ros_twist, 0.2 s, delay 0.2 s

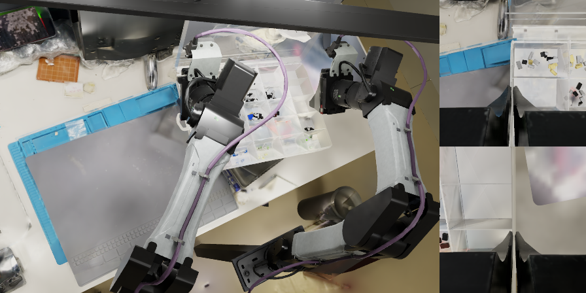R 316 -439 137, 48 -5 -88, -19 -98 -5, 2. L 418 -124 164, 67 -8 -73, -18 -98 -5, 2. Camera 209 135 936, 10 -35 -93, -39 -88 28

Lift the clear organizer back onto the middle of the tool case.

right_twist: {linear: {x: 0.001, y: 0.000, z: -0.047}, angular: {x: 0.01, y: -0.01, z: -0.02}}
right_gripper: {position: 0.000}
left_twist: {linear: {x: 0.002, y: -0.003, z: -0.050}, angular: {x: 0.00, y: 0.01, z: -0.02}}
left_gripper: {position: 0.000}
